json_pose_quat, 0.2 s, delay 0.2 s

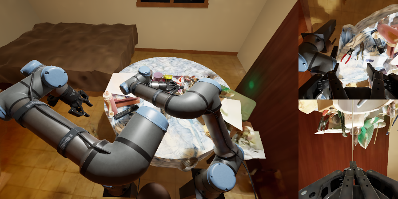R 539 -141 274, 0 -100 -5, 100 0 4, 2. L 279 412 352, 1 -38 -92, 100 4 0, 63. Camera -125 64 937, 64 3 -77, 3 -100 -2
{"right": {"position": [0.539, -0.141, 0.274], "rotation": [0.497, 0.523, 0.502, -0.477], "gripper": 0.002}, "left": {"position": [0.279, 0.412, 0.352], "rotation": [0.140, 0.680, 0.707, -0.136], "gripper": 0.063}}

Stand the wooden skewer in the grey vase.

{"right": {"position": [0.541, -0.140, 0.245], "rotation": [0.497, 0.522, 0.502, -0.478], "gripper": 0.000}, "left": {"position": [0.280, 0.412, 0.352]}}
